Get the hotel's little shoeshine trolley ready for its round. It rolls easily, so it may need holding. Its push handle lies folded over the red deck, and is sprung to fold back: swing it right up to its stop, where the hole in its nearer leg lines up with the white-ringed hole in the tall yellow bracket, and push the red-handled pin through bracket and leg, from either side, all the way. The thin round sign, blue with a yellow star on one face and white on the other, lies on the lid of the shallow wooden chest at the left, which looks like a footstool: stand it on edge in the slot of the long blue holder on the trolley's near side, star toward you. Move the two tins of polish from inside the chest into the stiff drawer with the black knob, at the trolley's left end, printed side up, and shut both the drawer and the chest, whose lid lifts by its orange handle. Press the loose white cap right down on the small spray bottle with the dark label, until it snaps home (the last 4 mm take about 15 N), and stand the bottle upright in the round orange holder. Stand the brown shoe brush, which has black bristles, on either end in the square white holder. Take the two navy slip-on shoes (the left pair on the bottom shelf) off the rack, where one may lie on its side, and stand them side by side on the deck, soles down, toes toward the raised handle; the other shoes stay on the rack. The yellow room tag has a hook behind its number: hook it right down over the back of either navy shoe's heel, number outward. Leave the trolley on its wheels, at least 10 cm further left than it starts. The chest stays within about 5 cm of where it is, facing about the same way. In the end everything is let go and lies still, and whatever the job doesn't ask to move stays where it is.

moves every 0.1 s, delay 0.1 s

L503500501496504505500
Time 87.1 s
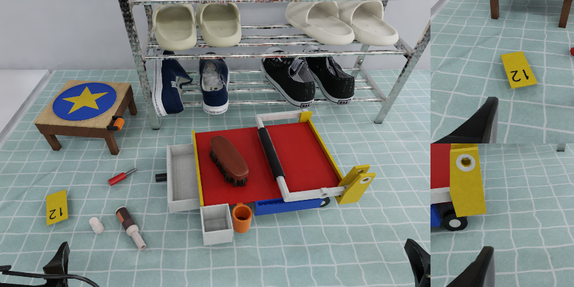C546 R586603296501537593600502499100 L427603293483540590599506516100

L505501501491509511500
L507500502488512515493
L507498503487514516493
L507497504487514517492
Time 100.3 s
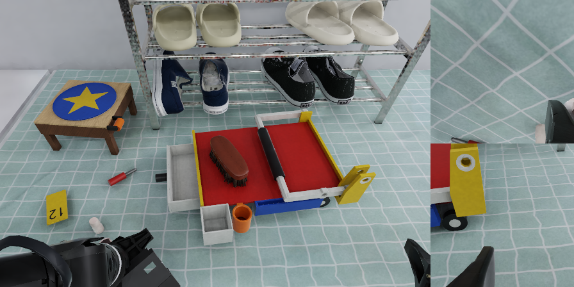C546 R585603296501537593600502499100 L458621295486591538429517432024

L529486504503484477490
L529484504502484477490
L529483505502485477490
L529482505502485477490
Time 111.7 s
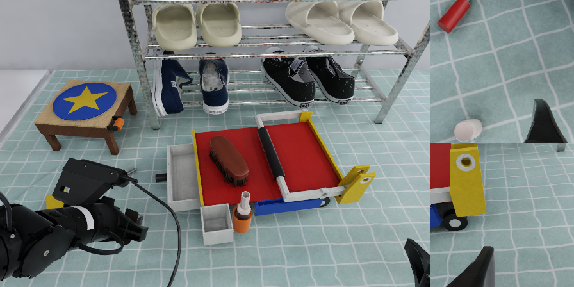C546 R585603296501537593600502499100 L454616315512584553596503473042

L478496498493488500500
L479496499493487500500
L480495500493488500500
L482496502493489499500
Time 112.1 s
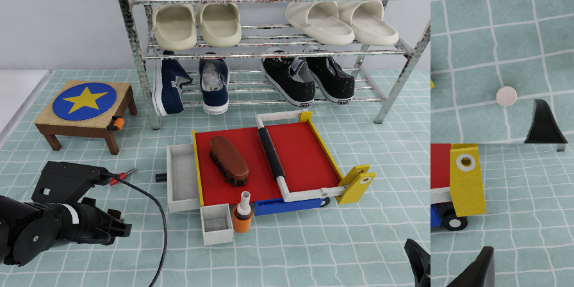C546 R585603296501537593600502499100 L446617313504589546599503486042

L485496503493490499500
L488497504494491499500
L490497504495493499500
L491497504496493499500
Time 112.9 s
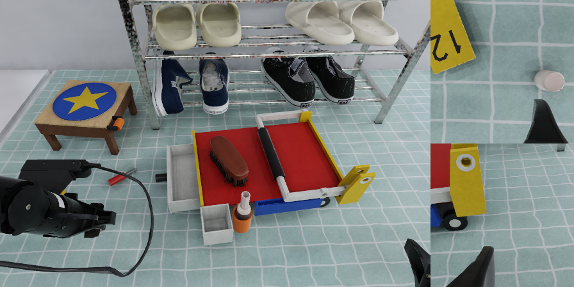C546 R585603296501537593600502499100 L439618312498594535600501501042

L496497504498496499500
L499496504
L501496504
L501496505
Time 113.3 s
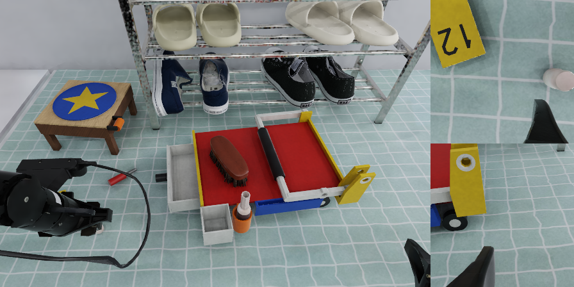C546 R585603296501537593600502499100 L437618312498594533600501504042

L501496505
L501495505
L501495505
L501495505
L501495504
L501495504
L501495504
L501495505
L501495505
L501496504
L501498502
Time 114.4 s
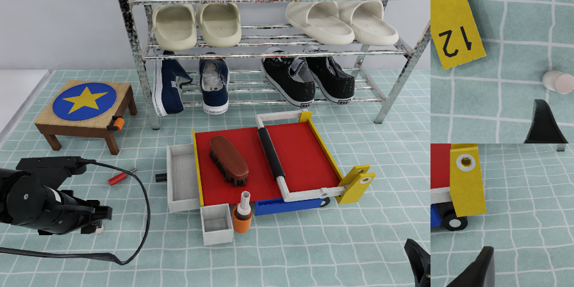C546 R585603296501537593600502499100 L437617313498594533600501504042

L501498502
L501498502
L501498502
L501498502
L501498502
L501498502
L501499502
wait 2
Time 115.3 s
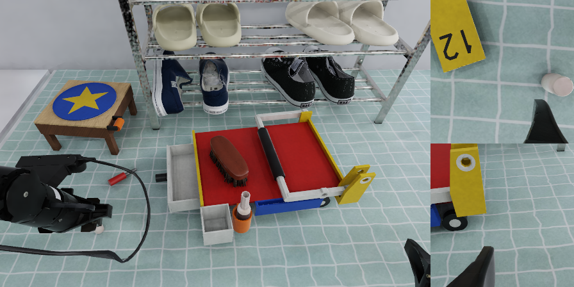C546 R585603296501537593600502499100 L438617314498594533600501505042

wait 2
L500509503
L500517506
L500519508
L500519506
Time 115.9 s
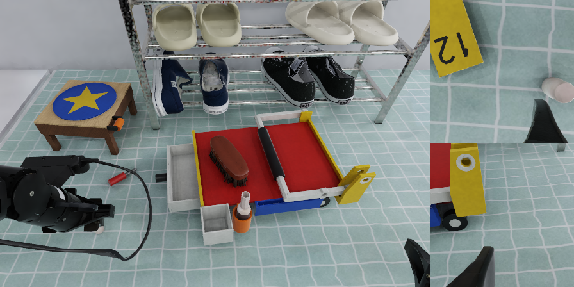C546 R585603296501537593600502499100 L438620315498594533600500505042

L500517504
L499515503
L499513502
L499510500
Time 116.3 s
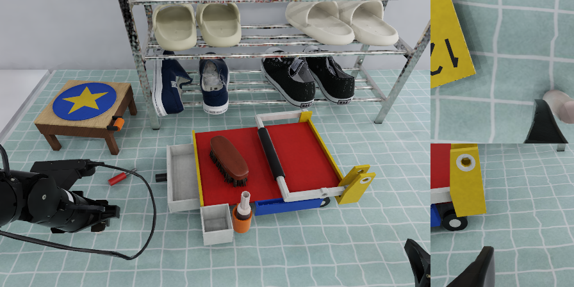C546 R585603296501537593600502499100 L438625317499594533600500505042

L498509500
L498510500
L498510500
L498508499
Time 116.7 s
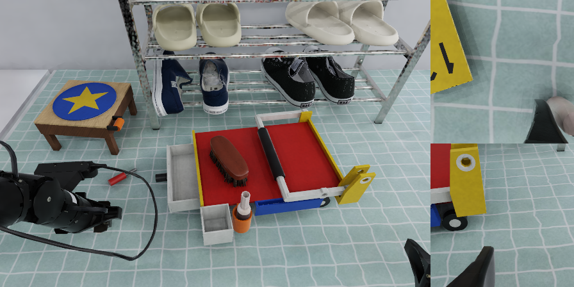C546 R585603296501537593600502499100 L438627318499594533600500505042

L498506499
L499504498
L499504498
L499503497500501501460
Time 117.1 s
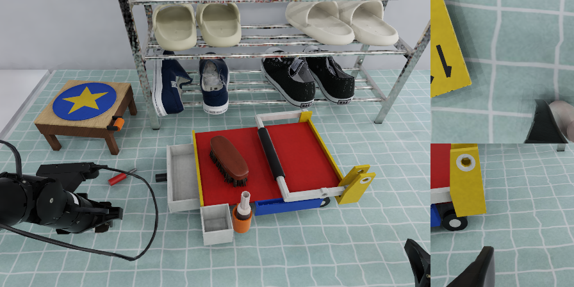C546 R585603296501537593600502499100 L438628318498594533600500506034

L499503497500501501460
L499503497500501501474
L499503497500500501483
L499503497500500501483
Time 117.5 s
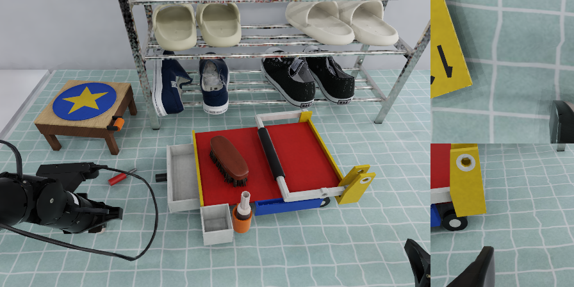C546 R585603296501537593600502499100 L438628318498594533600500506019

L498503497500501501483
L499503497
L499503497
L500503497
L500503497
L500503497
L499503497
L499503497
L499503497
L500503497
L500503497
L499503497
L499503497
L499503497
L500489497
L500476497
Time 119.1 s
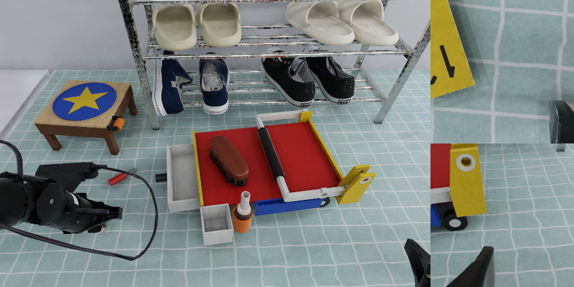C546 R585603296501537593600502499100 L438628318498594533600500506019

L506464497500504500490
L513456500501506500490
L527459501501513500490
L538465500500518500490
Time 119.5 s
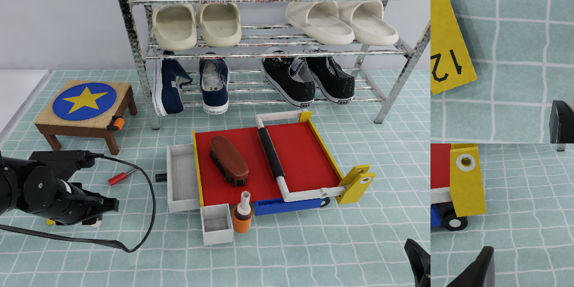C546 R585603296501537593600502499100 L441616318499594533600501500019

L543471500500521500490
L543473500500521500490
L534478500501516500490
L533479500501516500490
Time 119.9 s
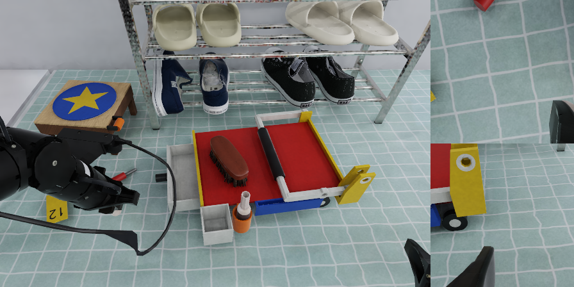C546 R585603296501537593600502499100 L454608319506594532597501477019

L535479500500517500490
L532481500500516500490
L533482499500516500490
L535481499499517500490
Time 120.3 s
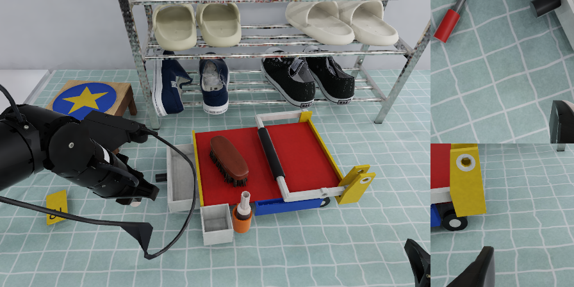C546 R585603296501537593600502499100 L464602320512594531592501461019

L532483499499515500490
L533482499499516500490
L536481498500518500490
L532483498500516500490
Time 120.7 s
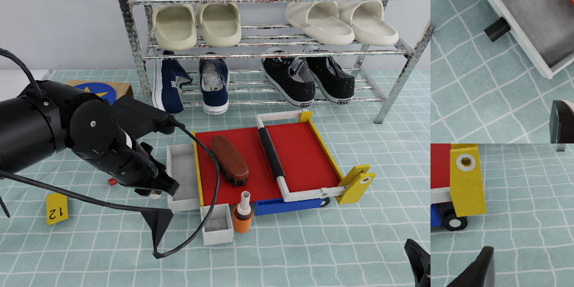C546 R585603296501537593600502499100 L475596321517594528583501445019

L533483498500516500490
L535482499499517500490
L531483498499516500490
L534485496499517500490
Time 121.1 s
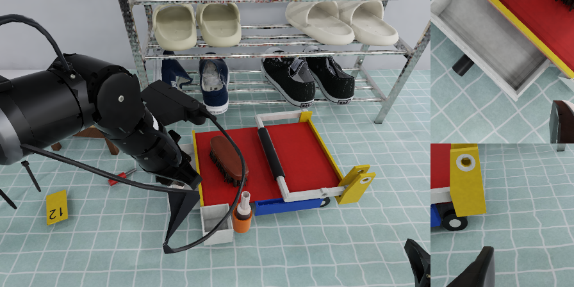C546 R585603296501537593600502499100 L486591321522594524572501431019

L538486494500518500490
L534488494500516500490
L536491492500516500490
L536494491500515499490
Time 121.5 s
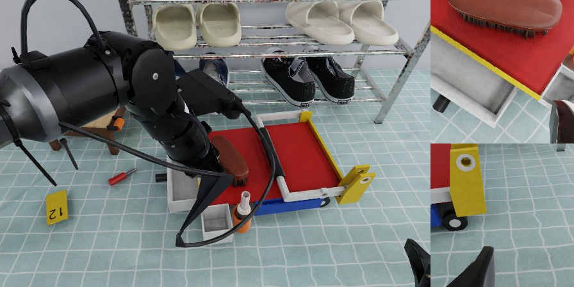C546 R585603296501537593600502499100 L497587321526594520559501419019

L536496491500515499490
L525497492500511499490
L521498493500509500490
L519499494500508500490
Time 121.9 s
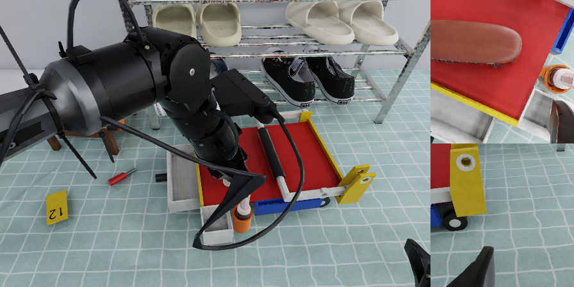C546 R585603296501537593600502499100 L506587319529594517548501412019

L518500494500508499490
L516500494500507499490
L511498495500505499490
L508500496
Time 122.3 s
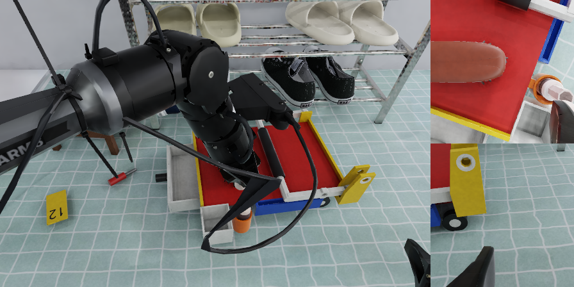C546 R585603296501537593600502499100 L511588318530594514542501409019

L505502497
L505505497
L504506498
L504507497
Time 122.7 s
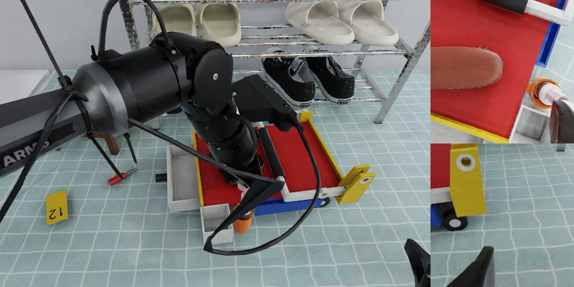C546 R585603296501537593600502499100 L512589318530594514541501409019

L503507497
L503505497
L503503497
L503501497
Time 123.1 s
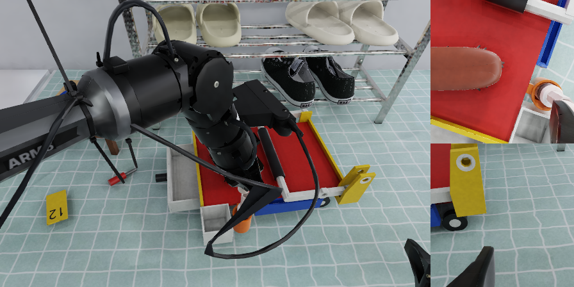C546 R585603296501537593600502499100 L512591318530594514541501409019

L503501497
L502501498
L502500498
L502500498
L501500498
L501500498
L501500498
hold
L501500499
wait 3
L502500498
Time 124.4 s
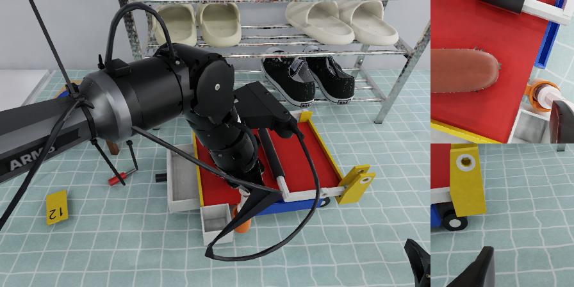C546 R585603296501537593600502499100 L512591317531594514540500409019

L503501497499501499490
L503501498
L502501499
hold
hold
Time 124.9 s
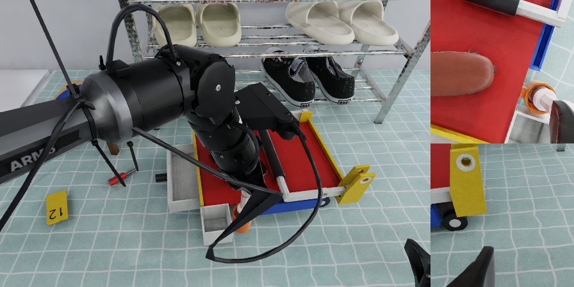C546 R585603296501537593600502499100 L513591317532594513540499408019

L500502500
L500503500
L500504500
L500505500
L500505500
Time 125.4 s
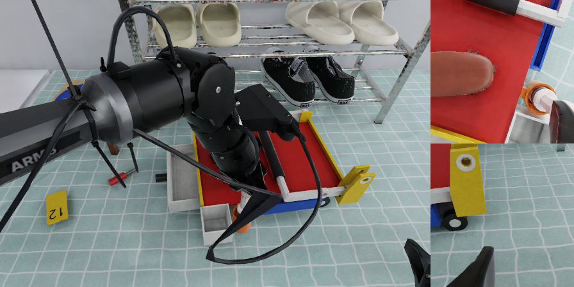C546 R585603296501537593600502499100 L513592317532594513540499408019

L500504500
L500504500
L500504500
L500505500
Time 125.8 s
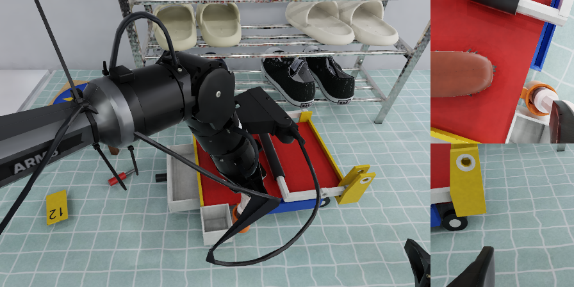C546 R585603296501537593600502499100 L513593317532594513540499408019

L500505500
L500505500
L500505500
L500506501
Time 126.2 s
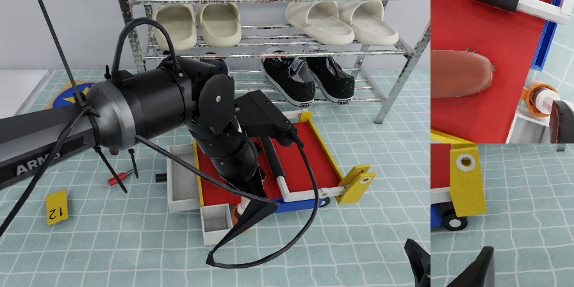C546 R585603296501537593600502499100 L513595317532594513540499408019

L500506501
L500505501
L499504501
L499504500
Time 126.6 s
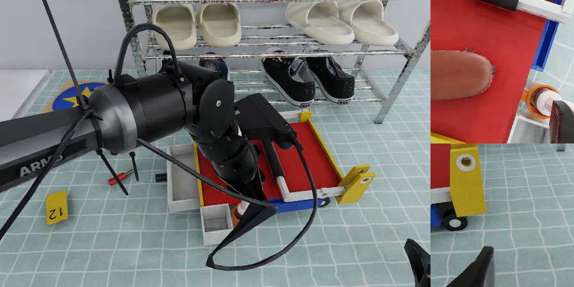C546 R585603296501537593600502499100 L513596317532594513539500408019

L499503500
L499502501
hold
hold
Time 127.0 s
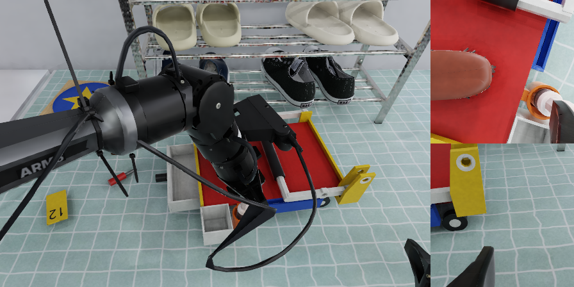C546 R585603296501537593600502499100 L513597317532594513539500408020

L499501501500500501519
L499501501500499501519
L499501501500499500514
L499500500
hold
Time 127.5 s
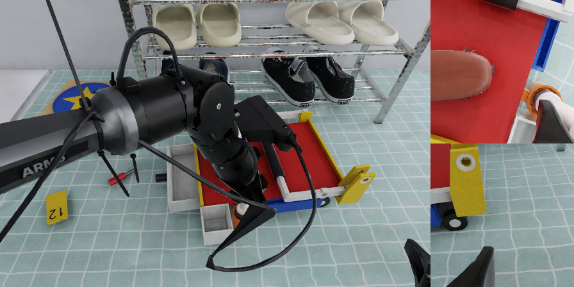C546 R585603296501537593600502499100 L513597317531594513539499408036

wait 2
L500492501500500501500
L500486501499500502500
L500481500498500505500
L499480500497500507500
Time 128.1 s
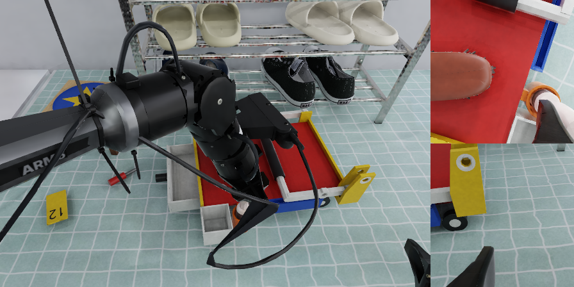C546 R585603296501537593600502499100 L514594317531594512539499408036

L498485499497500508500
L497489499498500507500
L497494499499500505500
L498497500499499503500
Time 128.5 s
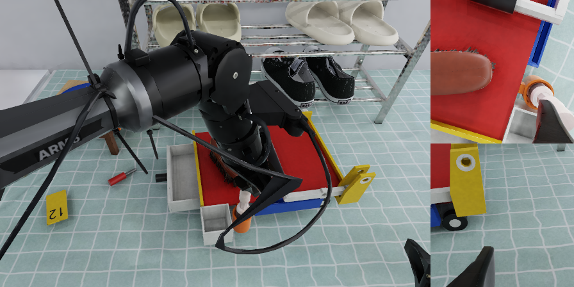C546 R585603296501537593600502499100 L514590317525596509539499408036

L498498501500499502465
L498498501500499501465
L498498501500500501480
L498498501
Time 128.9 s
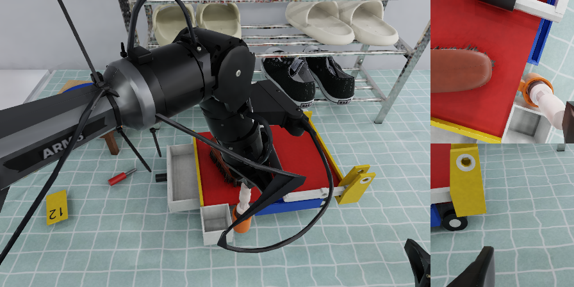C546 R585603296501537593600502499100 L514590317524597509539499408000

L498498501
L498498501
L498501501
L499505501
L499509501
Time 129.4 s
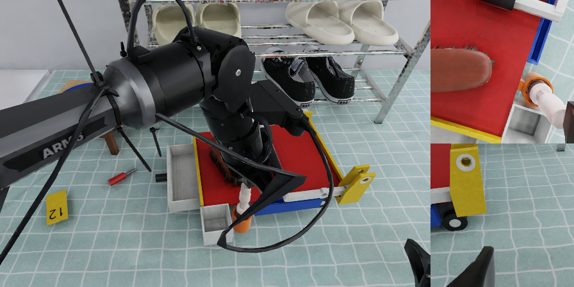C546 R585603296501537593600502499100 L514590316524597509539499408000

L499513501
L499516502
L500516502
L500517502
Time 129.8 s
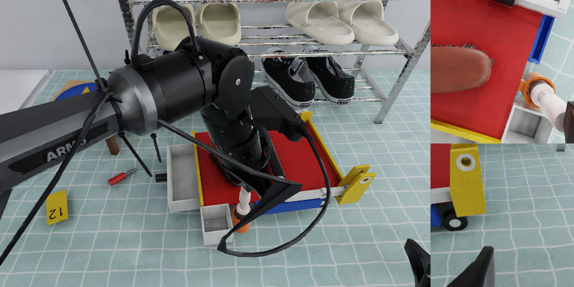C546 R585603296501537593600502499100 L514594317524597509540499408000

L499518502
L497521500499500502500
L496524498498500503500
L491532494495500507500
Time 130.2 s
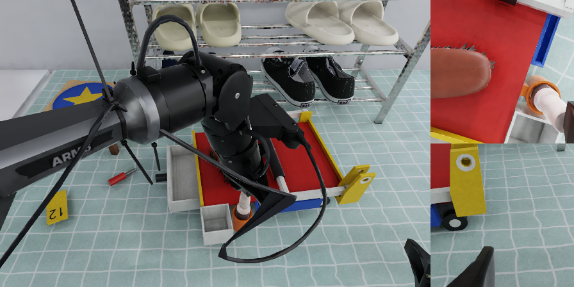C546 R585603296501537593600502499100 L513597317524597509540499408000

L487539491493501510500
L481549486489501514500
L477560482486501517500
L475562480485501518500
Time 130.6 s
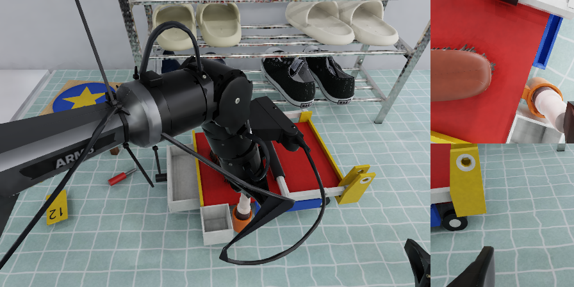C546 R585603296501537593600502499100 L514598317524597510540499408000

L475560480485501518500
L474558480486501518500
L474558480486501517500
L481540486490501512500
L488522491494501507500
L493507495497500504500
L498496499500500501500
L498487499500500501500
L499477500500500500500
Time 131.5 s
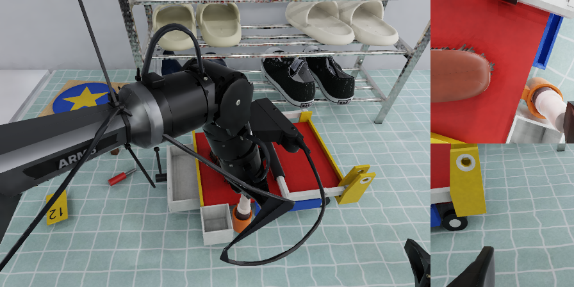C546 R585603296501537593600502499100 L514598316524597509540499408000

L500475501
L500478501
L498486500
L498492500
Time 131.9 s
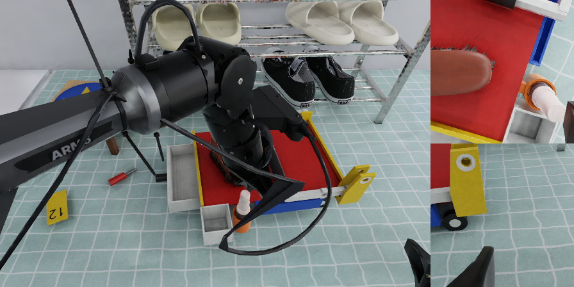C546 R585603296501537593600502499100 L514592317524597509539499408000

L498495500
L498495501
L499496501
L499496501
L499496501
L499496501
L499496501
L499496501
L499496501
L498497501
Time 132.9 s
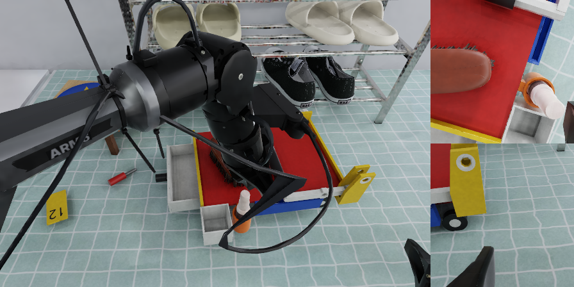C546 R585603296501537593600502499100 L514591317523597508539498408000

L499497500
L499497500
L499497500
L499497500
L499497500
L499498500
L499498500
hold
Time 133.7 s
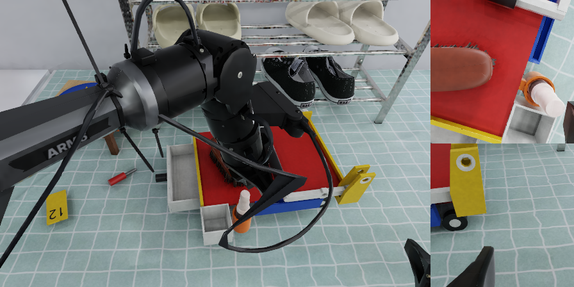C546 R585603296501537593600502499100 L513591317523597509540499408000

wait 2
R494488504496497501494 L486503506500500499531
R488476507492494501494 L473505512499499498531
R484467510490491501500 L465508516499499497521
R479465515490490501493 L464511517499499496513
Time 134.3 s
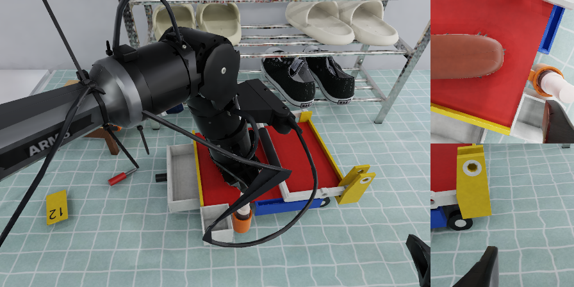C546 R583597298496543590600503503094 L506591319524597509541498409031

R477469518488490500493 L465513516499499495510
R477472519488491500500 L467513515500498495505
R475476521488492500493 L467515514501497496500
R474479523488493499493 L467517513502496496500
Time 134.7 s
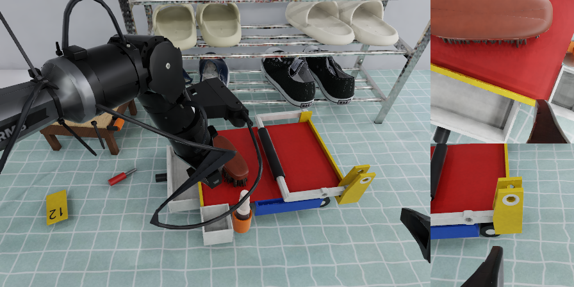C546 R575586304485554583599505514085 L493594324527596509544496410040

R473481525489493498500 L467518513502496496500
R471485526489493497494 L466519513503495496500
R469489526490493497494 L466519513503495497500
R468491526490493497500 L466519513504495497500
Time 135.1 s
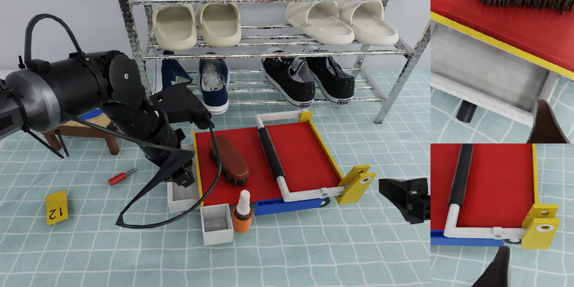C546 R565581313480564574597506522077 L481600328529595513549497413040

R467495525490493497495 L466519513504495497500
R466498525491493497495 L466519513504495497500
R464501523491493497500 L466519513503494497500
R462504522491493497500 L466519513503494496500
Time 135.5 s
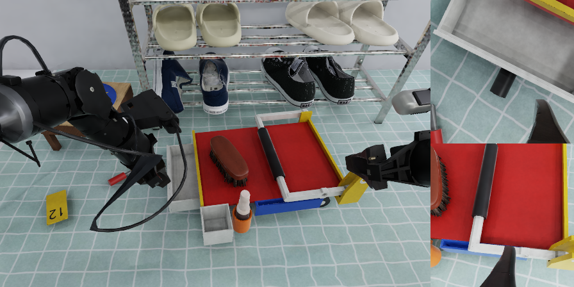C546 R554579322477572565596505529073 L469606332530594518554499416040

R461507520491494496500 L465520513503494496500
R461508519492494496500 L465522513503494497500
R461510516492495497500 L465524512502494497500
R462513515493495496500 L465525512502494497500
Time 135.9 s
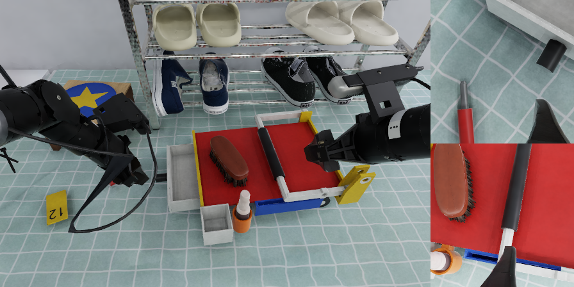C546 R541583329475579555594504535073 L457610337532592525560501420040

R462514514493495496500 L464525512502494497500
R462517512493496495500 L465524511502494498500
R462518511494496495500 L466524511502494498500
R462520509494496495500 L466524510502495497500
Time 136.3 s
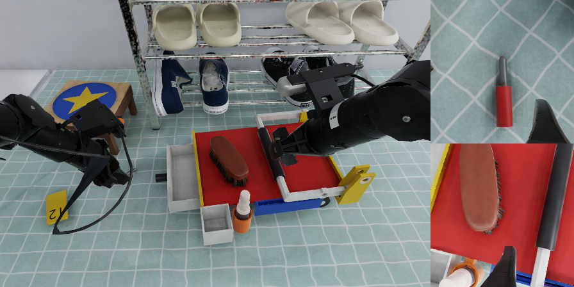C546 R526589334476585547591503540073 L444617341532590530565502424040

R466519507495496495500 L474520507501496497500
R471518505496496495500 L482516504500497498500
R477515503496497496500 L489513502500497499500
R482512502497497497500 L493511501
